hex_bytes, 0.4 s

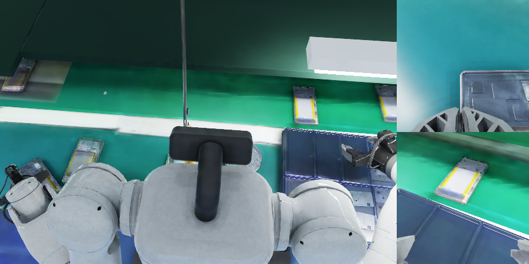R 452 899 569, -24 57 79, 95 -2 30, 79. L -534 1021 517, -50 66 56, 75 1 66, 1. Camera 1044, 0 83 56, 100 0 0

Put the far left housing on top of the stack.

80080080080080080000084A7F57AF7FF804803FFF
